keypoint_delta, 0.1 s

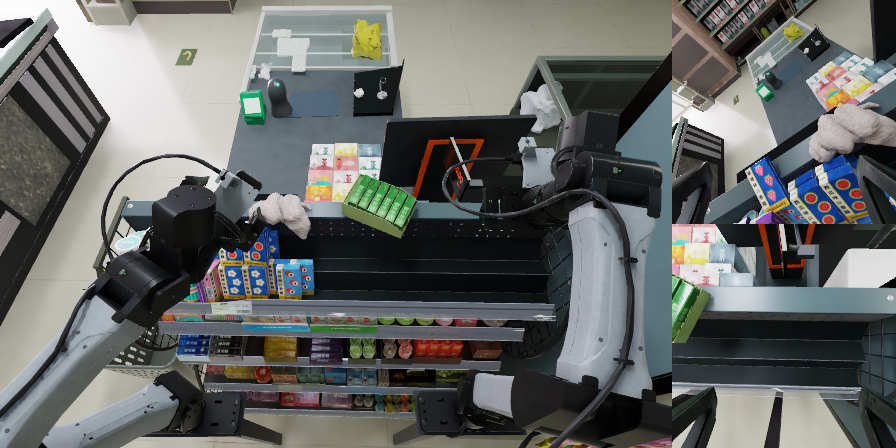R 299 529 362, -2 89 45, 100 2 0, 98. L -193 508 387, 7 40 91, 81 51 -29, 98. Camera 825, -1 84 54, 100 2 0

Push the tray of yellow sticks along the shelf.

R500500500 L469484496514513481490543489
